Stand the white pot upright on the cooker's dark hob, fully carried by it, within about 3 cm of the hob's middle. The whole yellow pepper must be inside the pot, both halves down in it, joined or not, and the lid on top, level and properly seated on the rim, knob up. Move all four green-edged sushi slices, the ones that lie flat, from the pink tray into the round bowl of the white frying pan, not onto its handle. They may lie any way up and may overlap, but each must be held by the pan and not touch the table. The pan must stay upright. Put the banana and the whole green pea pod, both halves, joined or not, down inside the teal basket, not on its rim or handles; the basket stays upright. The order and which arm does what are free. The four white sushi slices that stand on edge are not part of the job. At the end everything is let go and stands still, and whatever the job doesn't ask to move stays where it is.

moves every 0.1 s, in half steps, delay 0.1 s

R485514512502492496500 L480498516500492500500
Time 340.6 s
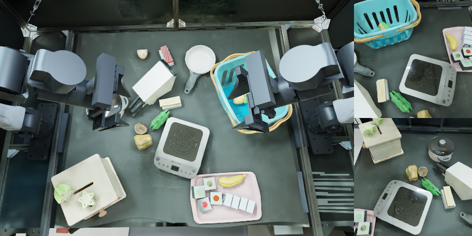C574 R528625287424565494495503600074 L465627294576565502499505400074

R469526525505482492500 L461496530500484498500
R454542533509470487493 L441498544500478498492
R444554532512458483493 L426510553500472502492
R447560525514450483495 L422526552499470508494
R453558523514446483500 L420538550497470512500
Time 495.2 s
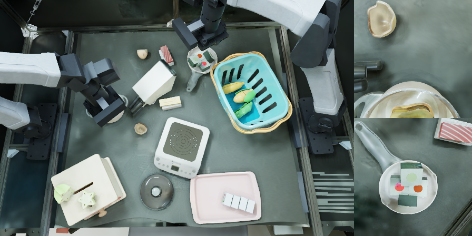C574 R526658364494600504450493586046 L438681313522595478423504437053

L500498500502500500510
hold
hold
hold
hold
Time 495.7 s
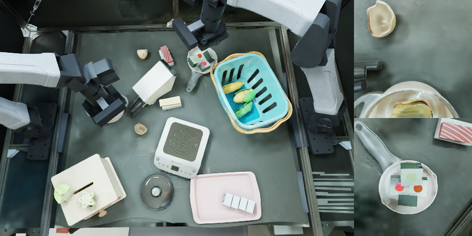C574 R526658364494600504450493586046 L438681313522595478423504437064

hold
hold
L500490502
L500480502
L500460500
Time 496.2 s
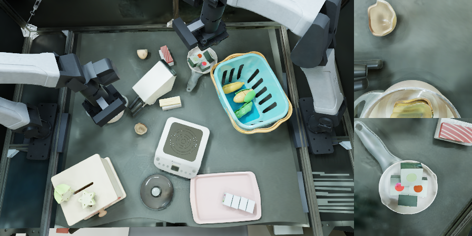C574 R526658364494600504450493586046 L438681314522595479423504437064

L500442500
L502436500498494498500
L498442498496486498500
L490458495490472497493
L486468495486462495493
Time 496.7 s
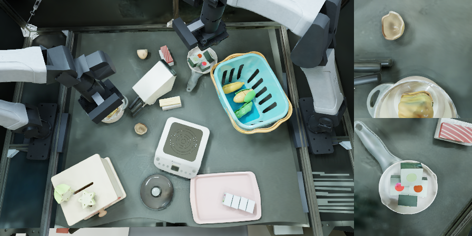C574 R526658364494600504450493586046 L439671314526595481425507435061

L482470502485454490493
L476472504485454488500
L463480504483454488493
L453486503481458490500
L447490509483458490491
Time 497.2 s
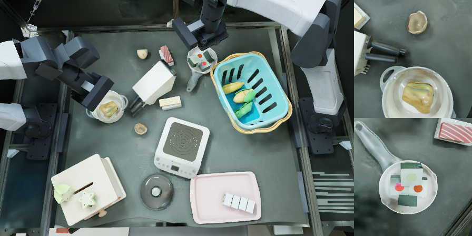C574 R526658364494600504450493586046 L433665318539591486447511416049

L442490512483460488500
L440492516483460488492
L442494514485464490500
L459498504487476493500
L468502499486480495496
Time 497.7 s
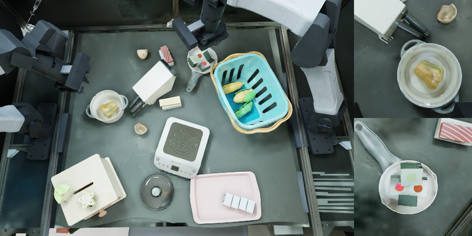C574 R526658364494600504450493586046 L421661326551586497476511404036

L472502497486482495495
L472502499486482495500
L476502498489484493500
L487504491490492495500
L489504487490496495500
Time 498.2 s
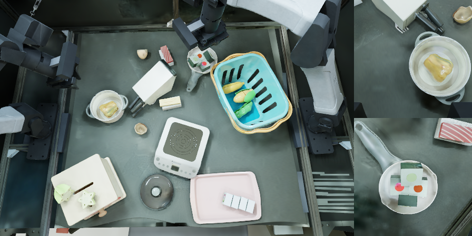C574 R526658364494600504450493586046 L415661329554584503492509401031

L491504489490496495500
L487504493490492495500
L484504494490492495500
L487502493490492495500
L493504489492496497500
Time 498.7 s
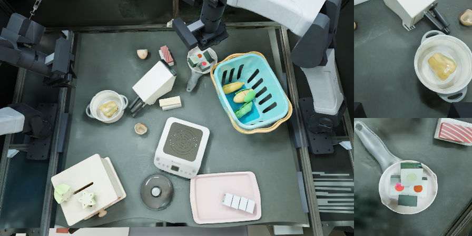C574 R526658364494600504450493586046 L412660331556582506499508400031

L499504486492502497500
L501506486492504499500
L501506486492504499500
L501506488492504499500
L501506488494502499500
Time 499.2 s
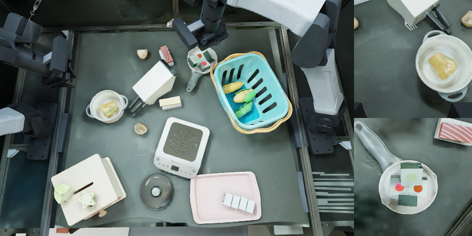C574 R526658364494600504450493586046 L411660330557582506501507400031

L499506492
L498504496
hold
hold
hold
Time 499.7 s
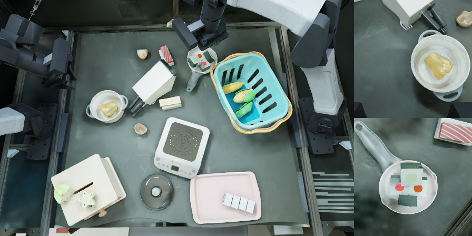C574 R526658364494600504450493586046 L411661329557582503500504400031

L528502501499500506500
L554502502499500512500
L578502508500498516500
L586494525506488517500
L590490539514482516500
L594492542517480514500
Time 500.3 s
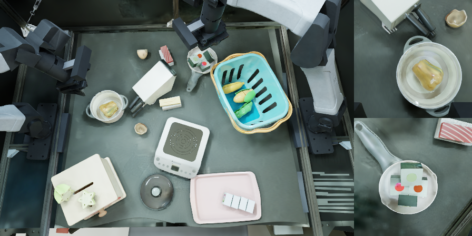C574 R526658364494600504450493586046 L421665325547588494493497400031

L587508535515482512495
L577522532511484509495
L555514528512486503500
L542516526510488499500
L534516526513490493500
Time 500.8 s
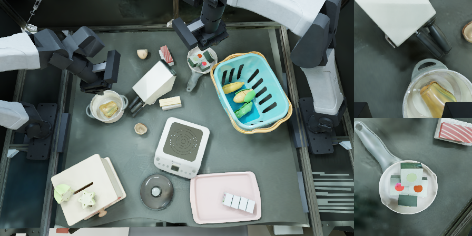C574 R526658364494600504450493586046 L432671327536593497496498400026

L530512521511494493500
L523522514509496495500
L517526510506496497500
L513524509504496496500
L513522509504496496500
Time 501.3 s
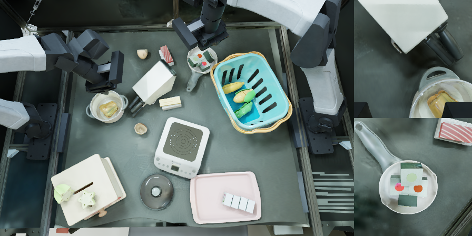C574 R526658364494600504450493586046 L435675329538593500498501400026

L515516510506496497500
L515518510506496497500
L513514509504496496500
L513514507504496496500
L513514507504496496500
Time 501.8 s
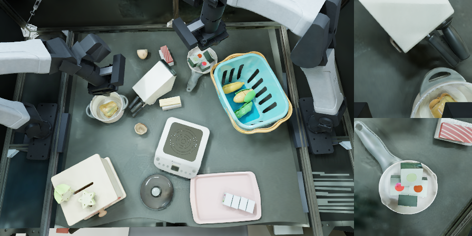C574 R526658364494600504450493586046 L435678329538592500498501400026

L513516507504496496500
L511512507
L511506507
L513500507504496496500
L511500507
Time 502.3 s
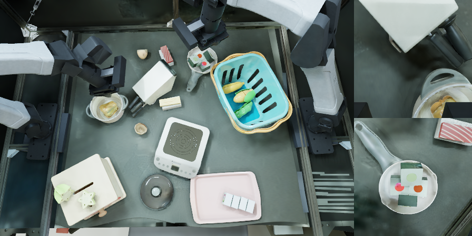C574 R526658364494600504450493586046 L435681329538592501498502400026

L510500505
L508500505
L506500503
hold
hold
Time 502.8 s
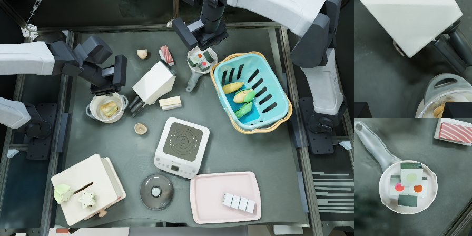C574 R526658364494600504450493586046 L436680330540592503500503400026

hold
hold
L500500500500502500492
L500500500500502500492
L500500500500502500486
L500500500500502500489
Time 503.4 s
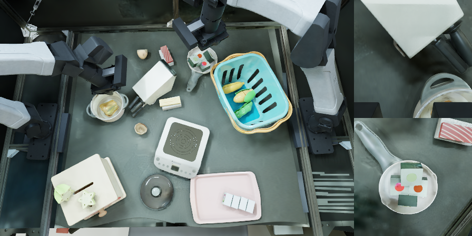C574 R526658364494600504450493586046 L436681330539592503500503400013

L500500500500502500491
hold
hold
L500488500
L500476500
L498448498
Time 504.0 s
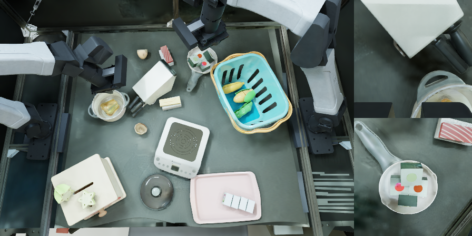C574 R526658364494600504450493586046 L436681330539592503500503400004

L498420498
L504398498500502498496
L505390494500504500496
L518406480498506502496
L530422467498510504496
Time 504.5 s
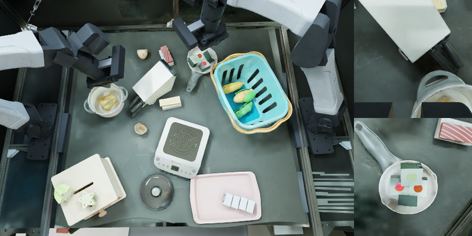C574 R526658364494600504450493586046 L438667331540592503499504400003

L545440458498508504496
L556450462498504504496
L562462464498502504496
L564464466498500504496
L566464467498500502496
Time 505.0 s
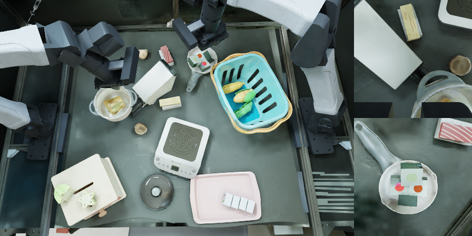C574 R526658364494600504450493586046 L450658323539592499489503401003

L570464467498502500496
L570468467500502500497
L572472465500504500496
L572476465500504500496
L572478465498504500497
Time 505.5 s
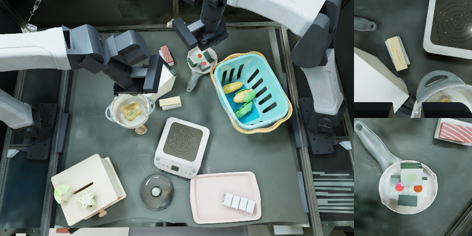C574 R526658364494600504450493586046 L466654316538592496482503402003

L572482465498504500496
L572486465498506500496
L572490465500506502496
L570494463500506502496
L570496465500504502496
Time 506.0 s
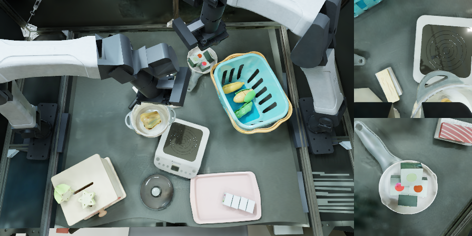C574 R526658364494600504450493586046 L483654308538592493474503403003

L568500465498504500496
L570504467498504500497
L570506467498504500496
L568512467500506500497
L564516466500506500496
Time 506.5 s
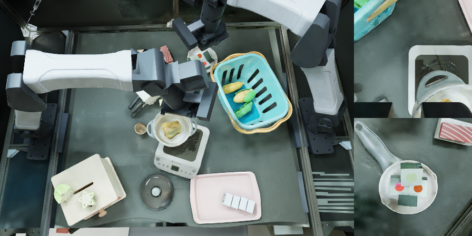C574 R526658364494600504450493586046 L500657301538592491468504405003

L538510478
L522522486500502502497
L509528495500502502496
L512534497500504500496
L512540497
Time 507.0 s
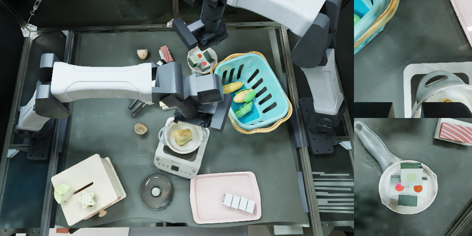C574 R526658364494600504450493586046 L507661297537592489465504407003

L510542497
L508536497
L508526497
L510516497
L510516497
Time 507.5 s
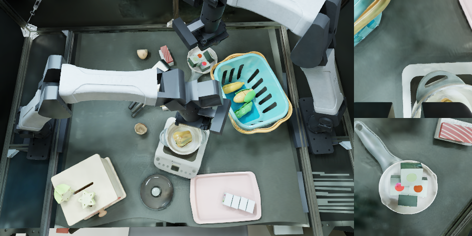C574 R526658364494600504450493586046 L507668297536593489464503407003

L510514497
L508518497
L506516497
L504512496
L504508496
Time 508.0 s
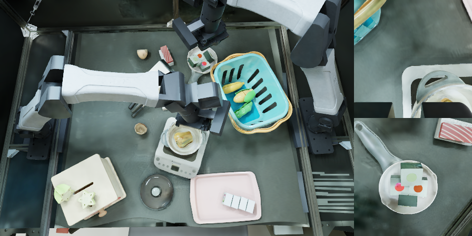C574 R526658364494600504450493586046 L508671297537592489464504407003

L504504496
L504502496
L504500496
L504502496
L502502496
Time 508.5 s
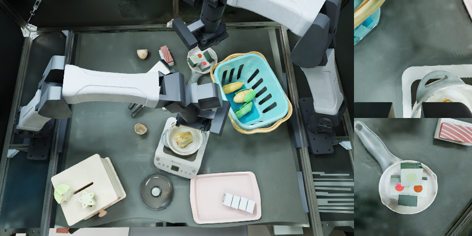C574 R526658364494600504450493586046 L508672297537592489464504407003

L502502496
hold
hold
hold
L500502500498500502527
L500502500498500502526
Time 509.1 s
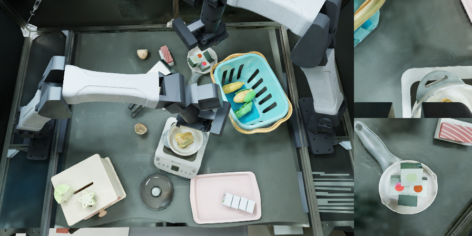C574 R526658364494600504450493586046 L509672297538592489463504407005

L500500500500500502522
hold
L502496504
L500492504
L500494504
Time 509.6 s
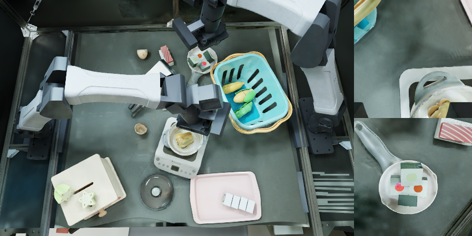C574 R526658364494600504450493586046 L509672296537592488463503407030

L498496502
L498498504
hold
hold
hold
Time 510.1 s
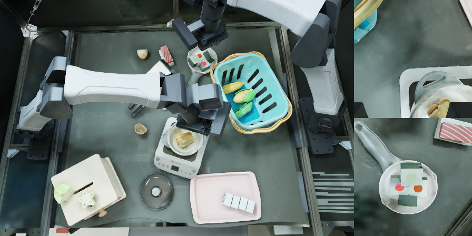C574 R526658364494600504450493586046 L509672296537592488463503407030

hold
L500490500
L500478500
L500458500
L500444500
L491438493498500496500
L479440486496502496500
L459450468494502495500
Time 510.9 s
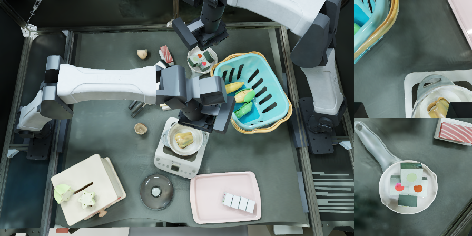C574 R526658364494600504450493586046 L510663297540591488463504407030

L449440450495502489500
L446434436494502483505
L459436429492502477505
L463446430491500475506
L460460436490498477500
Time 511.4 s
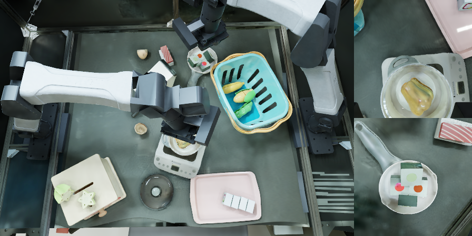C574 R526658364494600504450493586046 L499657287540591485459503409035

L456470437490498479500
L454470437490498481500
L454472437492498481505
L454472439492498481505
L450476441492498483500
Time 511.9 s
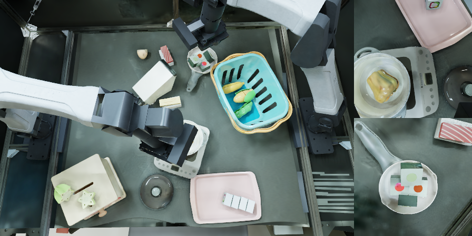C574 R526658364494600504450493586046 L487655275544588481456503410040

L448480442492496483500
L448482442491496485500
L448484442491498485500
L468484461491496487500
L471486465493494487505
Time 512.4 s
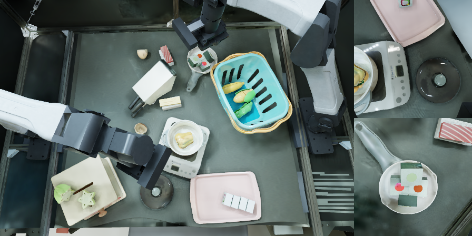C574 R526658364494600504450493586046 L475654263547585478453503412041

L475486467493494487505
L469490467493494489500
L475488471493496491500
L482488480493494491500
L486488482493494491500
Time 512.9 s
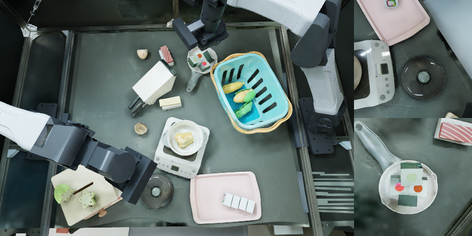C574 R526658364494600504450493586046 L469654257550583476452504412046

L482492482493494491500
L482490482493496491500
L484490484493496491500
L485490486495496491500
L485490486495496493500
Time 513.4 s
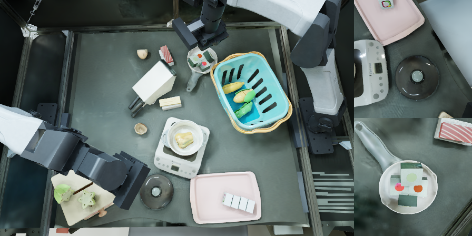C574 R526658364494600504450493586046 L466654254551582476452504412046

L487490487495496493500
L491492491493494493500
L492492495494494495500
L494492499494494495500
L496490498494496495500
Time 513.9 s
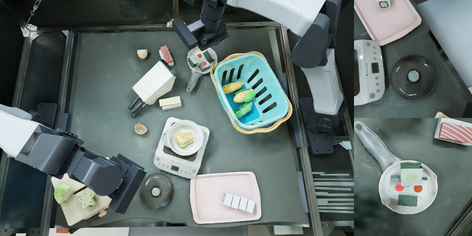C574 R526658364494600504450493586046 L465654253552582476453504412046

L494490497494496495500
L494490497494496495500
L496492498494498495500
L498496498
hold
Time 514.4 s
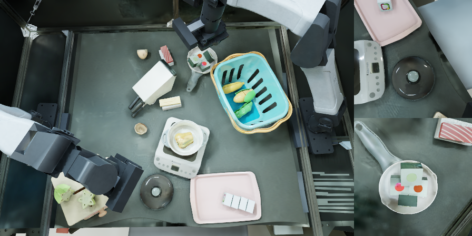C574 R526658364494600504450493586046 L464653253554580475454503411046

hold
hold
hold
hold
L517520492
L534540481
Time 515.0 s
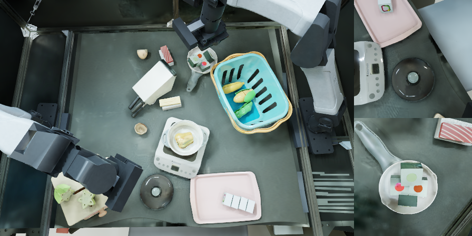C574 R526658364494600504450493586046 L464653252555580475454503411046

L551560473
L559572470
L562570468
L566558465
L566550465497500492500
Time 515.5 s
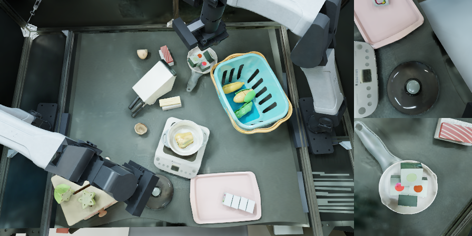C574 R526658364494600504450493586046 L471666249552582476454503411046

L562544466495500491500
L551534471495500491500
L543530476497500494500
L534526481497500494500
L530522485
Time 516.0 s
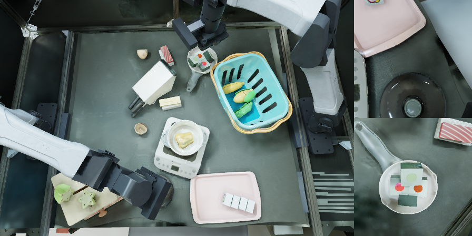C574 R526658364494600504450493586046 L477676246553581476454503411046

L524520486
L517524490
L511528493
L506532497
L502536498
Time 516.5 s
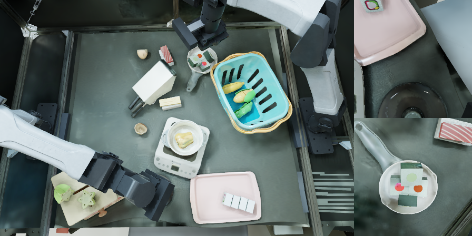C574 R526658364494600504450493586046 L481677244556579474455503411046

L498540500
L498536500
L498530500504502504500
L498524500
L498522500
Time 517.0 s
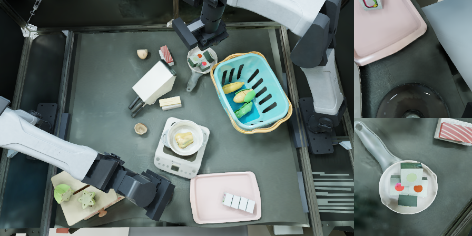C574 R526658364494600504450493586046 L481680244556579474455503411046

L496522500
L496524502503502506500
L496520502503500506500
L498512502
hold
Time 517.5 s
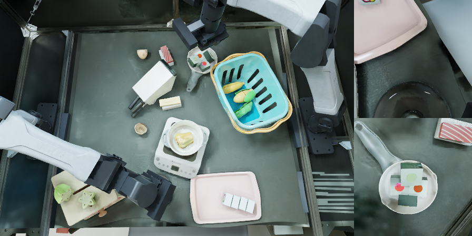C574 R526658364494600504450493586046 L481683244555580475454503411046

hold
L500496500
L500496500
hold
L500496500
L502496500
L502496498
L502496498
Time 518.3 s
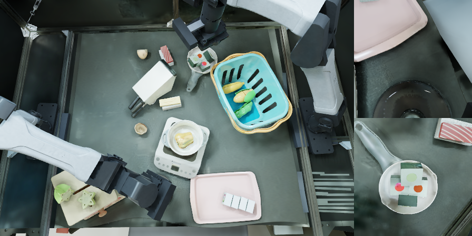C574 R526658364494600504450493586046 L480683244554581475454503411046

L504496498
L504498498
L504496498
L502498498498500498492
L502498498498500498492
L502498498498500498483
L502500498498500498483
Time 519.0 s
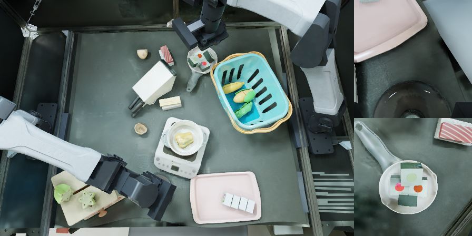C574 R526658364494600504450493586046 L480683244554581475454503411033

L502500498498500498483
L502500500500500498485
L500500500500500498485
L500500500500500500486
L498502500500500500492
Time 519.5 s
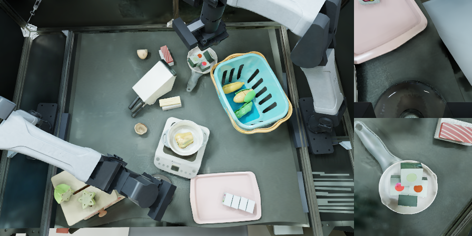C574 R526658364494600504450493586046 L481683244554580475454503411022

L498502502500500500492
L498502502500500500492
L496502502
L496502502
L496502502
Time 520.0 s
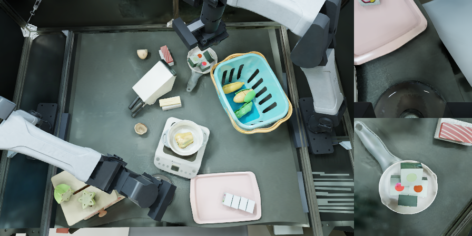C574 R526658364494600504450493586046 L481683244555580475454503411022

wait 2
L498490502
L498478502
L498456502
L496434502
L498412504500498500490
L504396502500494500490
L505392515500488500490
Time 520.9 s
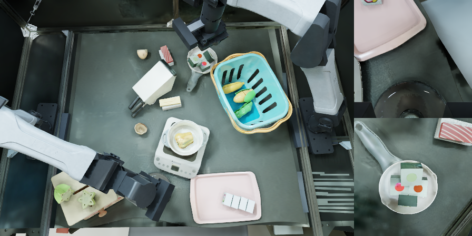C574 R526658364494600504450493586046 L479677244553581475454503411022

L501398530502482504490
L499410548503478506490
L502418561503478506490
L513424574504478504490
L518428582502478502490
